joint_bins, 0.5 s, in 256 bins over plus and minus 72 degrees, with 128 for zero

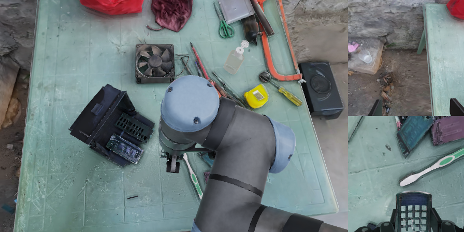R joints -27 -101 -118 -49 91 163, 342 -53 81, 0 4 -100, -98 19 0, 45. L joints -45 -52 -111 -86 70 41, 371 476 421, 48 -2 -88, -1 -100 2, 87. Camera 218 -12 692, 33 -9 -94, -11 -99 5

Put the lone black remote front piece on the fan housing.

131 115 145 126 127 154 17 128 128 128 128 128 128 253
